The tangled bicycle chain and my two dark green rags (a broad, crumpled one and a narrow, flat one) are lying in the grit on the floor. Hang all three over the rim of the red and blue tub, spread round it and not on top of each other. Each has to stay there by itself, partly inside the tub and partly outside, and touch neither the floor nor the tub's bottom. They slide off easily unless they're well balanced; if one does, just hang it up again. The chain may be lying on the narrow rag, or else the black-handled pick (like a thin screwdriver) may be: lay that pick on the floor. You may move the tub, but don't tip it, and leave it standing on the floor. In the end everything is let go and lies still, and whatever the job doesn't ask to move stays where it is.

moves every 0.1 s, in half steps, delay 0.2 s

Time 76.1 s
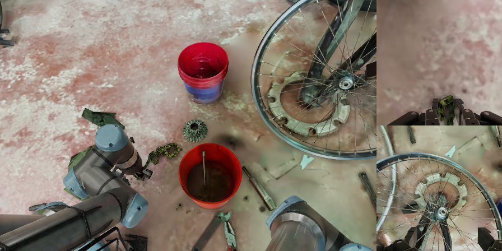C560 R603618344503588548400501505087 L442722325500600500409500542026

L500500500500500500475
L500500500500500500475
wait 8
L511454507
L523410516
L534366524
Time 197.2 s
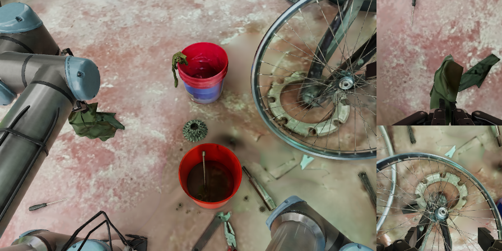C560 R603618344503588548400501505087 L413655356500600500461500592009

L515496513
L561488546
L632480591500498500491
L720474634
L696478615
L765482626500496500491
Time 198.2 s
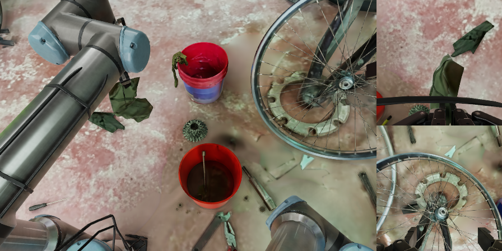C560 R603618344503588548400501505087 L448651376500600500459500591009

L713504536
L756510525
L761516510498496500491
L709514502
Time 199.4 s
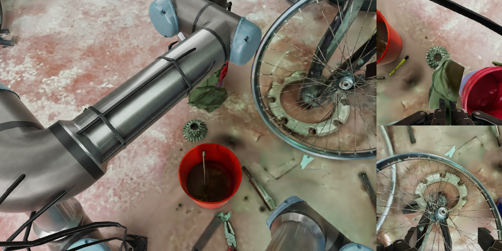C560 R603618344503588548400501505087 L509653384500600500456500590009

hold
hold
hold
hold
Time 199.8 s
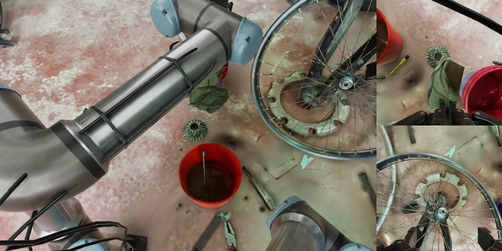C560 R603618344503588548400501505087 L509653384500600500456500590009

hold
hold
hold
hold
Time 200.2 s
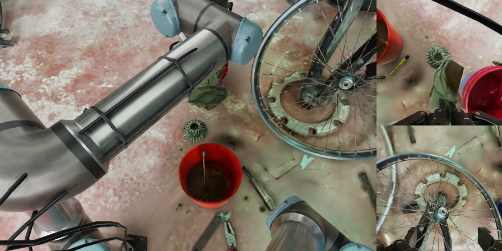C560 R603618344503588548400501505087 L509653384500600500456500590009

hold
hold
hold
hold
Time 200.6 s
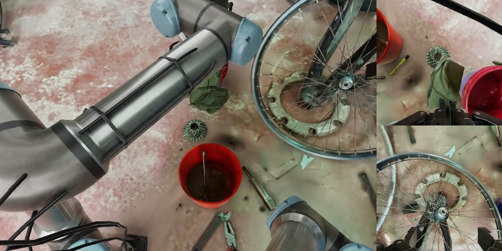C560 R603618344503588548400501505087 L509653384500600500456500590009

hold
hold
hold
hold
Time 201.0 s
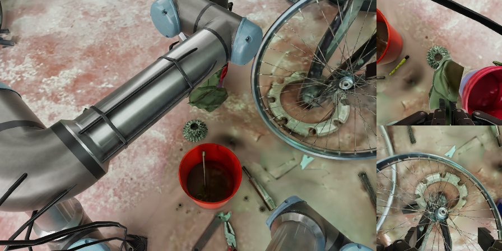C560 R603618344503588548400501505087 L509653384500600499456500590009

hold
hold
hold
hold
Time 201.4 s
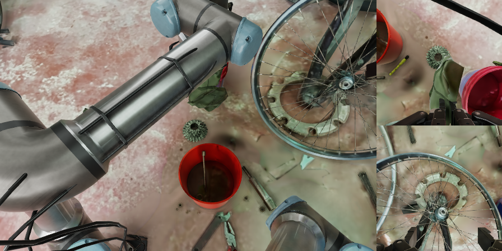C560 R603618344503588548400501505087 L509653384500600499456500590009

hold
hold
hold
hold
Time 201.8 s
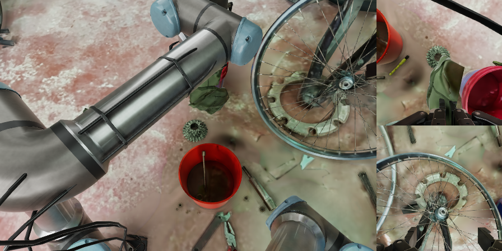C560 R603618344503588548400501505087 L509653384500600500456500590009

hold
hold
hold
hold
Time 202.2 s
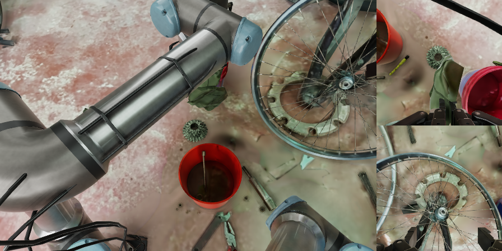C560 R603618344503588548400501505087 L509653384500600500456500590009

hold
hold
hold
hold
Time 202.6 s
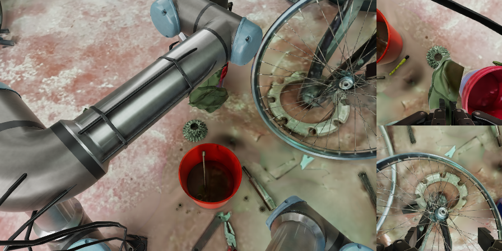C560 R603618344503588548400501505087 L509653384500600500456500590009

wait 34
L499508520
L495532575
L486568643
L470602705
L472590676
L460602683
L460590649
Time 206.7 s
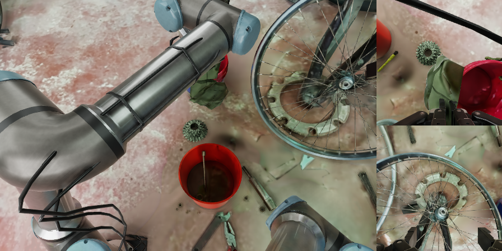C560 R603618344503588548400501505087 L508659398500600500456500590009

L467568608
L477546570
L487528539
L493514518
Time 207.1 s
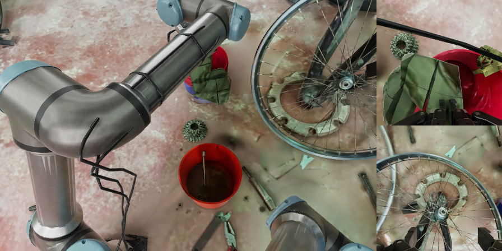C560 R603618344503588548400501505087 L504669416500600500456500590009

L497506508
hold
L502498496
L502496494
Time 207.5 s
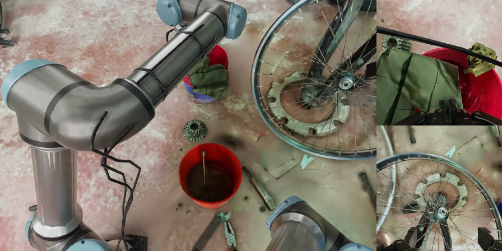C560 R603618344503588548400501505087 L502672421500600500456500590009

L502496494
L502496494
L502496494
L502496496
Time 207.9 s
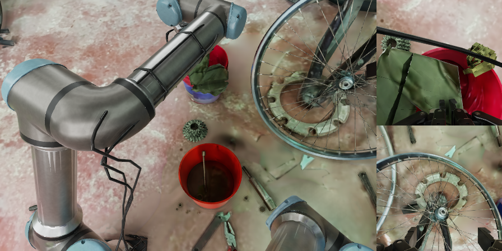C560 R603618344503588548400501505087 L502673421500600499456500590009

hold
hold
hold
hold
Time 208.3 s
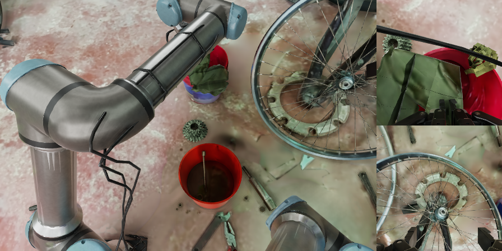C560 R603618344503588548400501505087 L503672420500600500456500590009

hold
L500500502500500500532
L500500502500500500532
L500500502500500500532
L500500500500500500532
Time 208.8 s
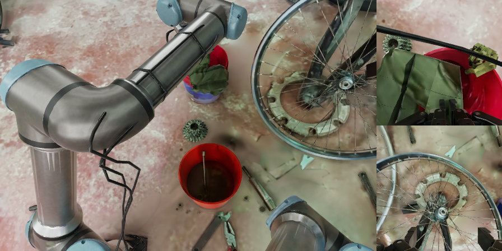C560 R603618344503588548400501505087 L503672420500600500456500590009

L500502500500500500528
L500502500500500500514
hold
hold
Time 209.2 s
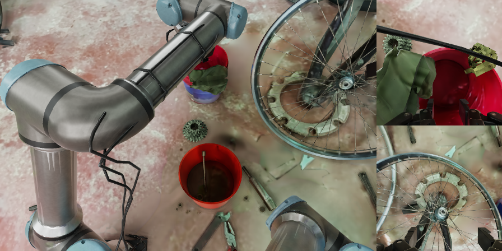C560 R603618344503588548400501505087 L503672420500600500456500590040

hold
hold
hold
hold
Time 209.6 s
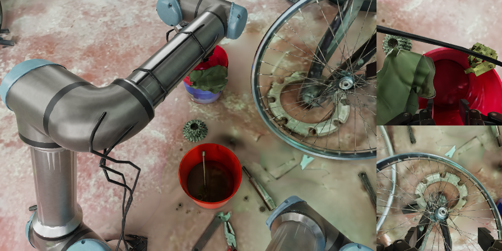C560 R603618344503588548400501505087 L503672420500600500456500590041

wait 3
L494454498
L486406497
L455374487500512500500
L424354479502524500500
L394354471502536500500
L410390474502532500500
L396394471502534500500
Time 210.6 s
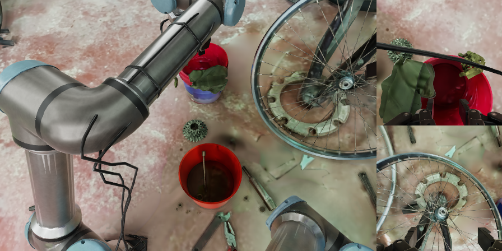C560 R603618344503588548400501505087 L498660419500600499460501592041

L424426479502524500500
L445448484502518500500
L467468490500510500500
L483482493
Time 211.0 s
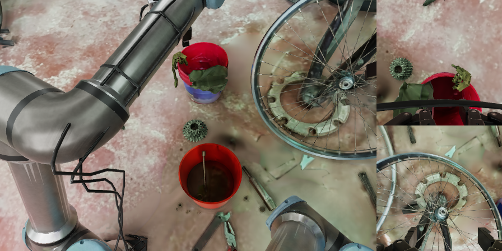C560 R603618344503588548400501505087 L487648416500600500473500596041

L492490497
L496492498
L498494500
L500496500
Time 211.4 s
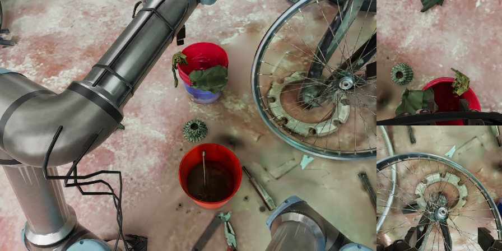C560 R603618344503588548400501505087 L484645415500600500476500597041

hold
hold
hold
hold
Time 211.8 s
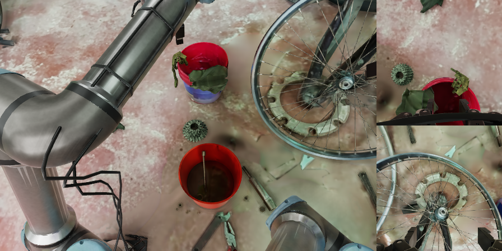C560 R603618344503588548400501505087 L484644415500600500476500597041

hold
L494506502
L471522510500504500500
L433546517500510500500
L385576524500516500500
L339604527500524500500
L295630522500528500500
L331608513500524500500
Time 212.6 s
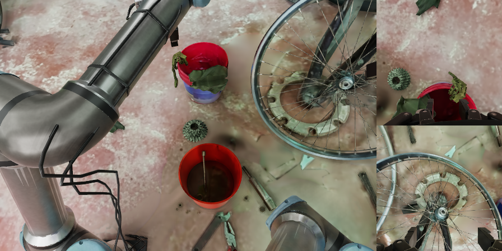C560 R603618344503588548400501505087 L477649417500600500479500598041

L306622501500526500500
L284634484500530500500
L324608482500524500500
L299624463500528500500
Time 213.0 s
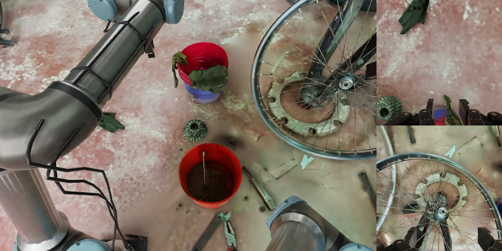C560 R603618344503588548400501505087 L455663419500600500490500599041

L284634444500530500500
L326608450500524500500
L311616431500526500500
L312618414500528500500
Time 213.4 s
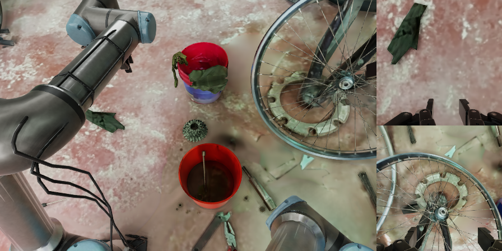C560 R603618344503588548400501505087 L431678416500600500501500600041

L309620399500528500500
L320614392500528500500
L347598398498524500500
L386574417498518500500
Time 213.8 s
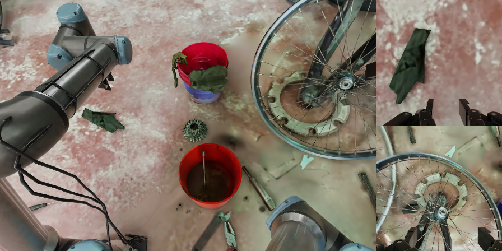C560 R603618344503588548400501505087 L408692407500600500513500599041

L426548445498512500500
L458528467500508500500
L479516481
L489508491
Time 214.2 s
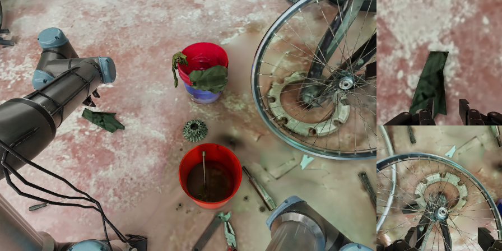C560 R603618344503588548400501505087 L393702397500600500521500598041

L496504494
L498502496
hold
hold
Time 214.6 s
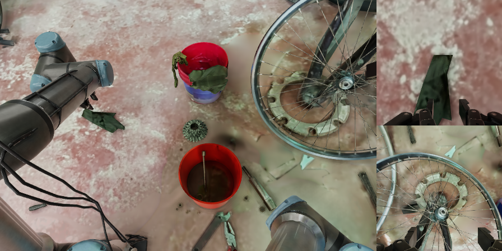C560 R603618344503588548400501505087 L391703395500600500522500598041

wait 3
L498532504
L496592506
L496622504
L496610502
L498580500
